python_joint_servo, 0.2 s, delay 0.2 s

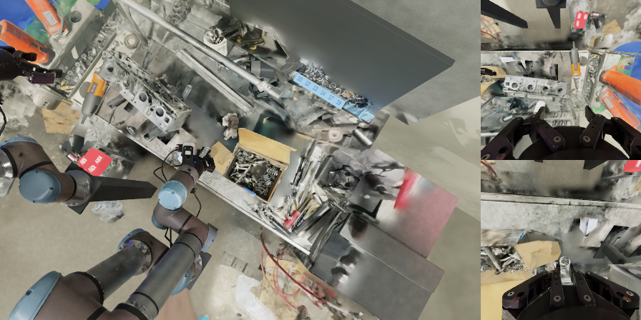R joints 89 -96 151 -181 -82 0, 421 -119 114, 59 13 -80, -7 99 11, 22. L joints 72 -127 113 -104 -81 -15, 371 339 421, 51 -1 -86, 1 100 -1, 88. Camera 362 -325 1170, 10 7 -99, 54 -84 0
right.servo_j([1.548, -1.682, 2.633, -3.151, -1.428, 0.003])
right.gripper.move(0.022)
left.servo_j([1.256, -2.224, 1.964, -1.809, -1.421, -0.263])
left.gripper.move(0.088)

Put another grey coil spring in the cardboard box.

right.servo_j([1.502, -1.883, 2.625, -2.913, -1.506, 0.046])
right.gripper.move(0.000)
